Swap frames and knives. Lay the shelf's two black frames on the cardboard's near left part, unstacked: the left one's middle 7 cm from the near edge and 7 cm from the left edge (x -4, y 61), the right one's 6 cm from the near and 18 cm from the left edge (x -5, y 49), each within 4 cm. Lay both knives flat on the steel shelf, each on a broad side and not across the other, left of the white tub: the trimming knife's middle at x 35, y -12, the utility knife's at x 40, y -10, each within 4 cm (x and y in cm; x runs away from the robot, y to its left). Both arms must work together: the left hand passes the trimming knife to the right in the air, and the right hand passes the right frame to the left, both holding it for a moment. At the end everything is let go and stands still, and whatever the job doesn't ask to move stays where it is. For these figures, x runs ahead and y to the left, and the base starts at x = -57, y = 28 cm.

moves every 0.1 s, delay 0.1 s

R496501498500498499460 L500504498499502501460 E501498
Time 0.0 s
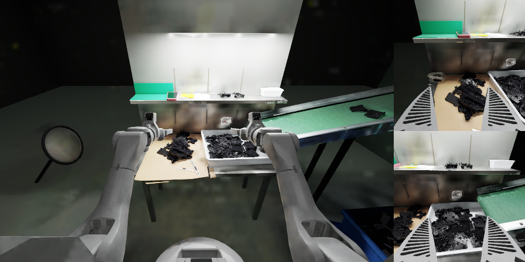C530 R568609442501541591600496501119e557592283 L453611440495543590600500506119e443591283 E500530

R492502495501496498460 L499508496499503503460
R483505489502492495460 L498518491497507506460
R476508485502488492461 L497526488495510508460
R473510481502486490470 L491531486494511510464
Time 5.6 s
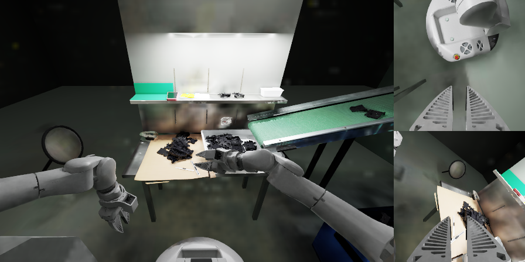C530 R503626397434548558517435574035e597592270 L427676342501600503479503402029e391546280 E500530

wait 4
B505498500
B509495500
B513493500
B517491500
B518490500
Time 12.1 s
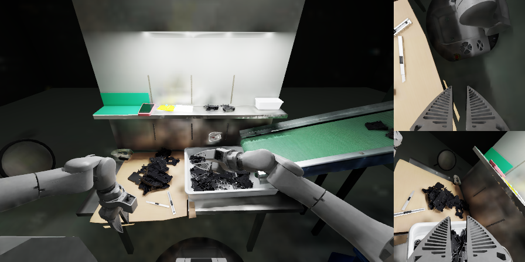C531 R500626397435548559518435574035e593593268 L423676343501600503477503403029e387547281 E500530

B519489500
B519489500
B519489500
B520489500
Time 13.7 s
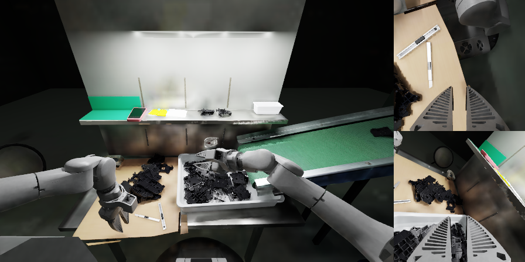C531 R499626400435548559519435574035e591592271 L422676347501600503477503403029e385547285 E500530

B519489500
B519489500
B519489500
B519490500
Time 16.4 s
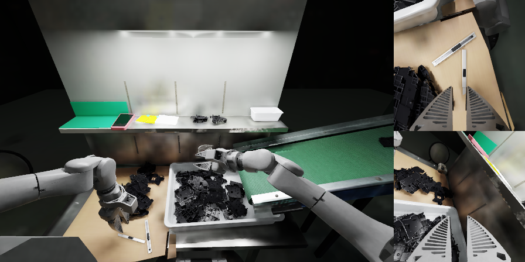C531 R499626396434548558517435574035e593592268 L423677341501600503478503402029e387547279 E500530

L500507497
L500507497
L501508497e500497503
L501508497e500497504
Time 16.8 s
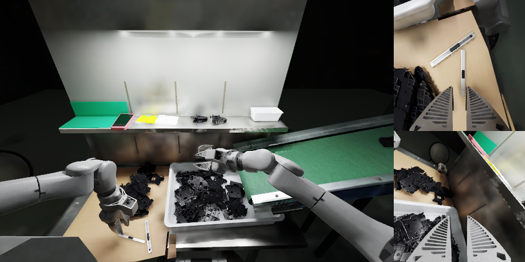C531 R499626396434548558517435574035e593592268 L424681338501600502478502403029e387547279 E500530

L499503503
L498504501
L499506498
L500507497
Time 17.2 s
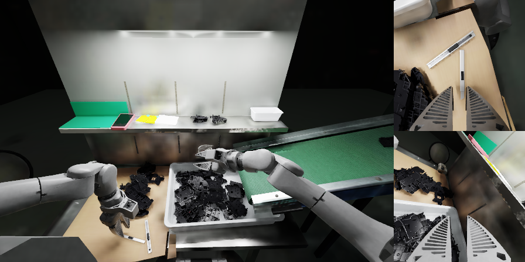C531 R499626396434548558517435574035e593592268 L423681339501600503478503402029e387547280 E500530

L501508496
L501508496
L500508496
L500507497
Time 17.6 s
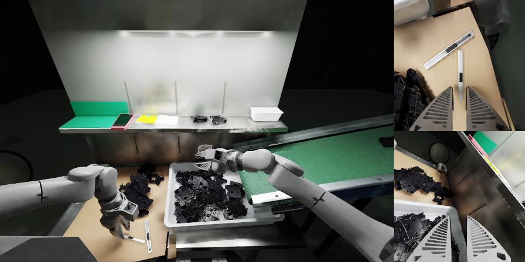C531 R499626396434548558517435574035e593592268 L423684338501600503478503402029e388548280 E500530

L500506498
L500506499
L500506499e501498504
L501506499e501497504
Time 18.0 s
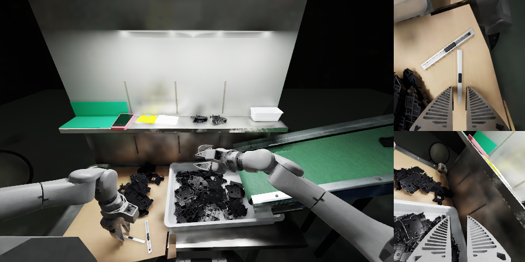C531 R499626396434548558517435574035e593592268 L424687336501600502478502402029e388549280 E500530

L500500506
L499501504
L500503500
L501503500
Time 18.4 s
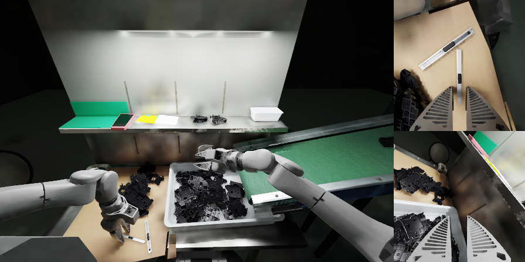C531 R499626396434548558517435574035e593592268 L423687338501600503478503402029e389549281 E500530

L501502500
L501502499
L501503499
L501503499
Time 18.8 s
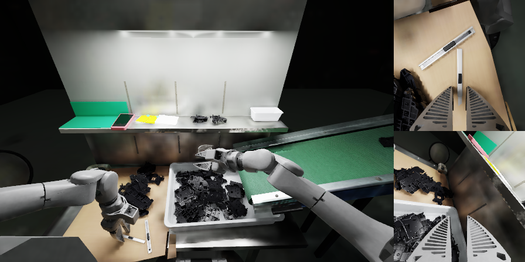C531 R499626396434548558517435574035e593592268 L423688338501600503479503402029e389549281 E500530

L502503499
L500500500
hold
L500500499
L500499499
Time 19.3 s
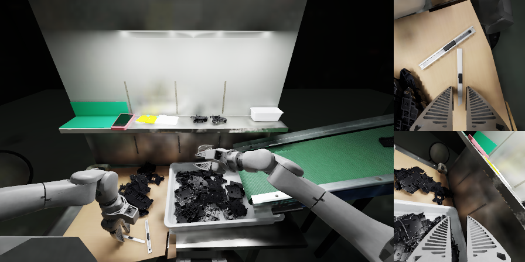C531 R499626396434548558517435574035e593592268 L423688338501600503479503402029e389549282 E500530

hold
hold
hold
L501500500500500500470
L501500500500500500470
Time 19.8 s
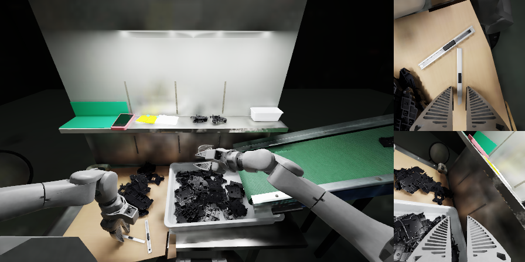C531 R499626396434548558517435574035e593592268 L423688338501600503479503402010e389549281 E500530

L501500500500500500490
L500500500500500500490
L500500500500500500490
L500493500
L500485500
L498476501
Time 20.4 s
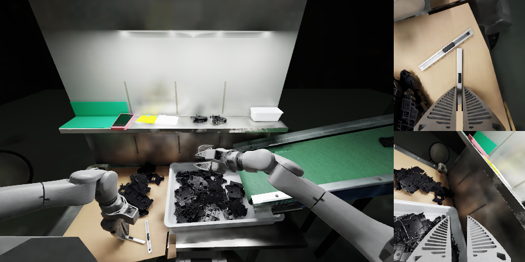C531 R499626396434548558517435574035e593592268 L424685337501600502478503403010e388547281 E500530

L498471502
L497481502
L497493502
L498499500
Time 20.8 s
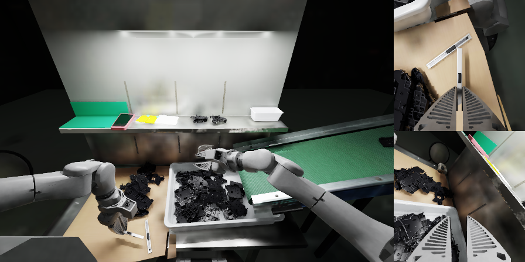C531 R499626396434548558517435574035e593592268 L423678338501600503478503402010e386544279 E500530

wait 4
L505496503501500500490
L510491506502499499490
L518484510504499498490
L523480513505499498490
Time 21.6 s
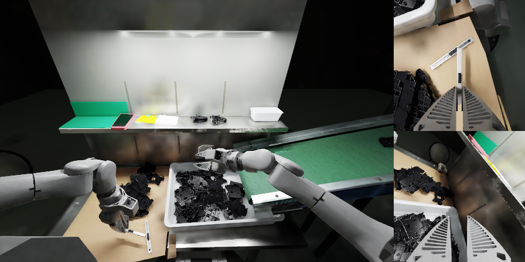C531 R499626396434548558517435574035e593592268 L427674340502600505479506402010e386543279 E500530

L523481512505500498490
L524481512505500498490
L525479513506499498490
L526478515506499498490
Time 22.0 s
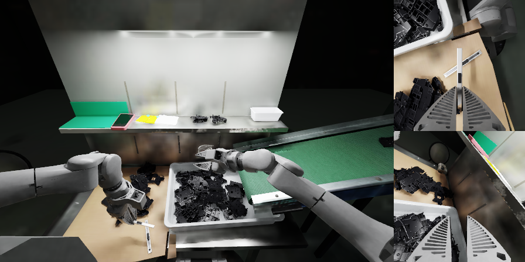C531 R499626396434548558517435574035e593592268 L436666345505599513481513403010e386542280 E500530

L519485511504500499490
L519485512504500498490
L523481515505500497490
L527478517506500497490
